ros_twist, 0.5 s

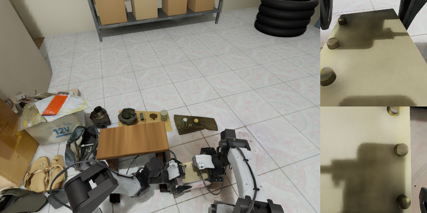R 191 -222 133, 14 41 -90, 98 6 18, 98. L 175 -135 104, 9 -94 -32, -100 -9 -3, 98. Camera -120 -25 877, 70 -2 -72, -7 -100 -4

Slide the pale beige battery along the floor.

right_twist: {linear: {x: -0.007, y: 0.007, z: -0.037}, angular: {x: -0.02, y: 0.19, z: 0.08}}
right_gripper: {position: 0.098}
left_twist: {linear: {x: -0.001, y: -0.001, z: 0.000}, angular: {x: 0.00, y: 0.00, z: 0.00}}
left_gripper: {position: 0.098}
